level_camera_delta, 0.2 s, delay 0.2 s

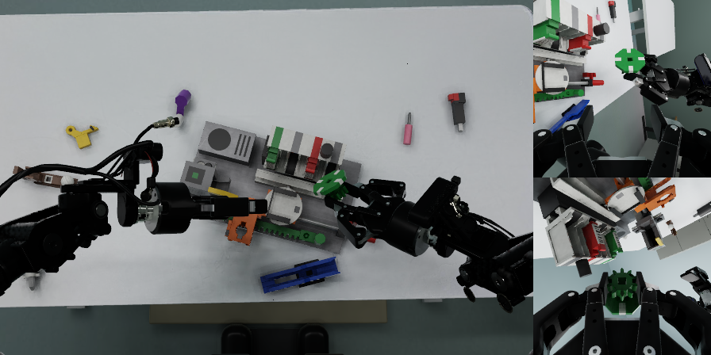R 118 1051 192, -75 47 46, -64 -33 -70, 37. L -23 993 163, 87 49 9, 50 -86 -14, 67. Camera 1243, 0 98 21, 100 0 0

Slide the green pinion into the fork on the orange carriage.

R457486488531455488463 L500500500500500500501
